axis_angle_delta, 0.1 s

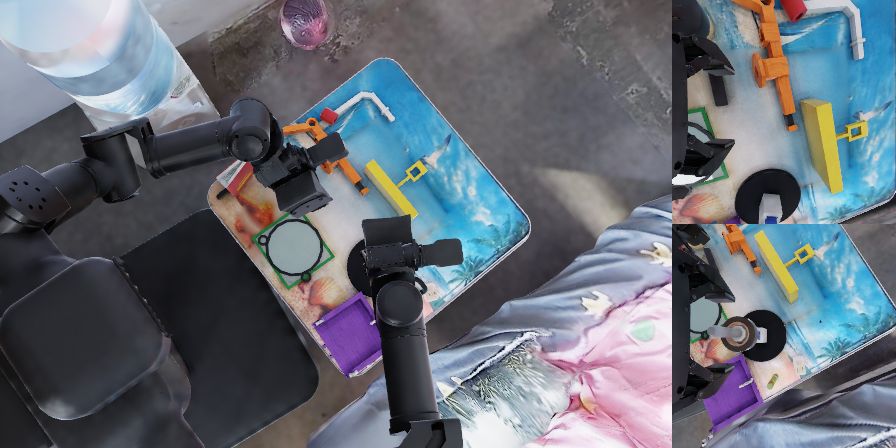R 440 -153 188, 2 1 -100, -52 -86 -2, 76. L 435 75 63, 24 -24 -94, -27 -95 17, 82. Camera 313 -153 1497, 7 9 -99, 78 -62 0

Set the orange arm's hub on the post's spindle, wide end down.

right position: 0.0 0.0 0.0; gripper: 7.6
left position: 1.0 0.8 0.0; rotation: 0.36 0.06 0.93 3.8; gripper: 8.1
